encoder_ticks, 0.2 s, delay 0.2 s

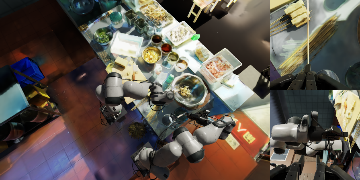R joints 15 38 -36 -98 68 45 -59, 469 -176 336, -51 86 0, 0 0 -100, 30. L joints -4 1 -32 -138 0 139 -99, 395 14 182, 0 -1 -100, 89 -46 1, 1. Camera 35 -19 1440, 18 24 -95, 80 -59 0
2220,2479,1644,933,2823,2564,1377,30,2005,2056,1680,475,2043,3634,924,1

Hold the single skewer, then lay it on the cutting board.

2220,2479,1644,933,2823,2564,1377,30,2005,1988,1678,533,2000,3509,788,0
